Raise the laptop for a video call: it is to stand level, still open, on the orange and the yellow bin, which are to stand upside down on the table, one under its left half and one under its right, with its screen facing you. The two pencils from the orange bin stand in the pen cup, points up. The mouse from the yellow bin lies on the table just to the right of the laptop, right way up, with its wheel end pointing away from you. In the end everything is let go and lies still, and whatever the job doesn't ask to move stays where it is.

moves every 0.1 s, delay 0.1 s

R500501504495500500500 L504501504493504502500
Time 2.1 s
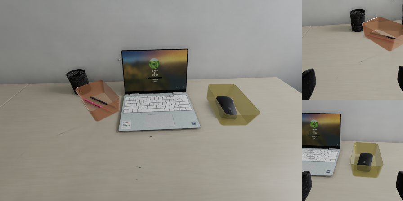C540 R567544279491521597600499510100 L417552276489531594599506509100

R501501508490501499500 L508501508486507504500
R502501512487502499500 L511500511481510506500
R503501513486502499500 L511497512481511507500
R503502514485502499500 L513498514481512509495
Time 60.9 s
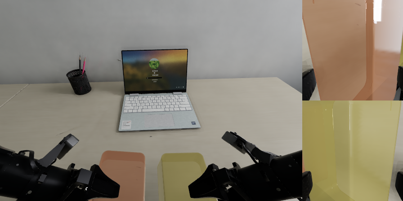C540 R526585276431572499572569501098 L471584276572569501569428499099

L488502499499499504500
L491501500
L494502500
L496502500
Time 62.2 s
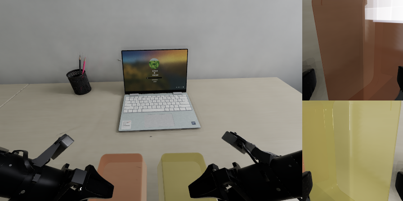C540 R526585276431572499572569501098 L467584276570572501572430500099

R508486500500500497500 L492486499500500502500
R516471501500500494500 L485471500500500505500
R519467510499502493500 L482468507498499507500
R518470519498502494500 L484470514497499506500
R513482530496503497495 L490483526496498503495
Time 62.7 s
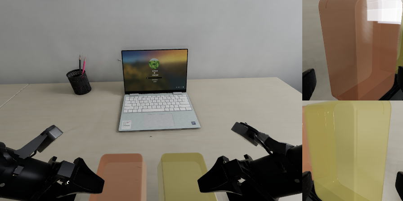C540 R531578278436577500577564500098 L463577277565576502576435501099

R509492538495504500495 L495492534496498501495
R506498537495504502491 L499499535496498500491
R504503538495503502490 L500503537496498500490
R504504540496502503490 L501506539497498499490
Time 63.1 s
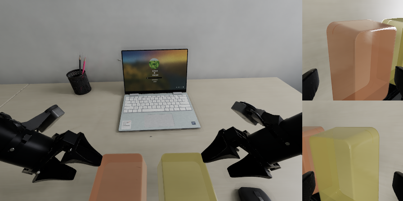C540 R535575290437578500578563494089 L461574288563577502577437505090

R504504541497502503492 L501507540498498499492
R504504542499502503490 L501507541499497499490
R503504542499501502490 L501506541499497498490
R503504541500501502493 L501506541500498498493
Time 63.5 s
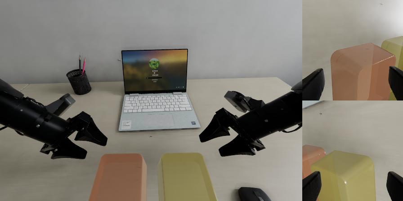C540 R536578304436577500576564490075 L461576301563577503577437507076

R504504542500501502490 L501507541500498498490
R504505542501501503490 L502507542501498498490
R504504542501500503494 L502507541501498498494
R504504542502500502490 L502506542502498498490
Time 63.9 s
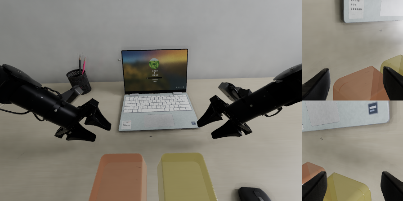C540 R538580318435576502575565489062 L461579315564577506576436508063

R504504542503500502490 L502506542502497498490
R504504541503500502495 L501506541502497498495
R504504541504500502490 L501506542503497498490
R504504542504499501495 L501506543503498498495
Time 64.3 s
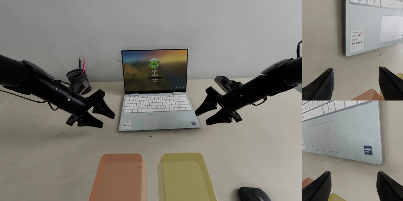C540 R540582333434575505574567491051 L461581328564576511576435508052

R504503542504499501495 L502506542503498498495
R505503542505499501490 L502506541504498498490
R505503541506499501495 L502506541504498498495
R504503538506499501494 L501506538504498498494
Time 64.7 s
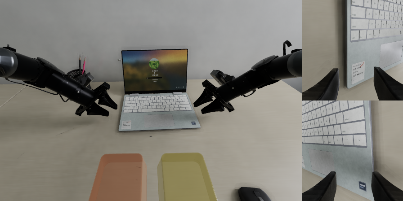C540 R542585347433574509574567495040 L461583342564575517575434507041

R502502527504499501495 L501505527502499498495
R501501522504499501490 L501504522502499498490
R501500520504499501490 L502503520502499498490
R502500519504499501494 L501503520503499498494
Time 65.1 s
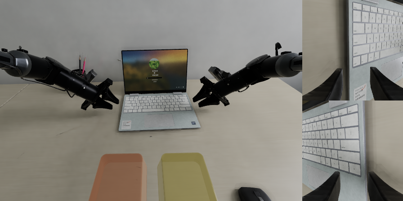C540 R543587357433573513574567499029 L461585352565573521574433505030

R502499517504500501500 L501502518
R501499514503500500500 L502502515
R501499511 L502501513501499498500
R500498510502499501500 L502501511
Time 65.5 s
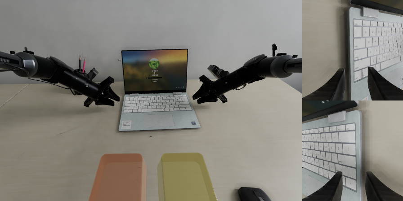C540 R544588362433573516574567501026 L461585357565572523574433504027

R499498509502499501500 L502502510501500499500
R500498509502499501500 L502502510
R500498509 L501502509501500499500
R500498506 L501502505
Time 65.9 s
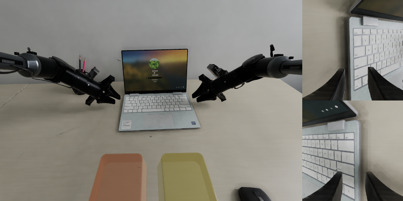C540 R544588365433572517574567503026 L461586360565572525573432504027

R499498503 L501501503
R499497501 L501501502
R499497501 L501501502
R499497501 L501501501
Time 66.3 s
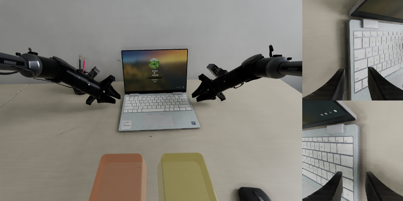C540 R544588366433572517574567503026 L461586361565572525573432504027

R499497501 L501501501
R499497500
hold
hold
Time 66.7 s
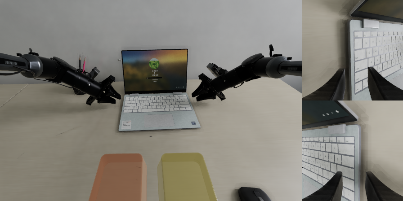C540 R544588366433572517574568504026 L461586361565571525573432503027

hold
hold
R497506500 L504507501
R493514500 L506515502
R490520499 L509520503
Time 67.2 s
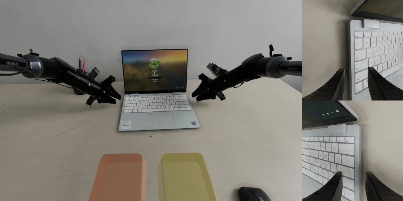C540 R544588366433572517574568504026 L461587361566571525573432504027

R488525499 L509523504
R486518500 L513515504
R483510501 L516506504
R481504501 L517501504
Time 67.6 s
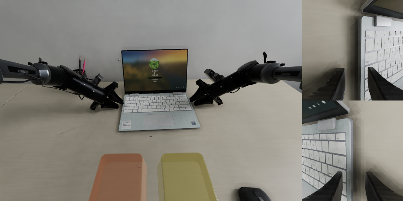C540 R542594365433572516573568503026 L463593361566571524572431504027

R481504500 L518501502
R481504500 L517501502
R481505499 L517501502
R486504499 L512501502
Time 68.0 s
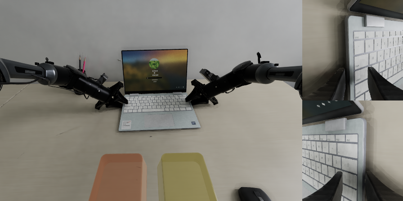C540 R537594366433572517573568504026 L467593362566571524573431503027

R488504499 L509501502
R488504499501501500474 L510501501501500500473
R488504499501501500474 L510501501501500500473
R485501499501499501487 L513498501501500500487
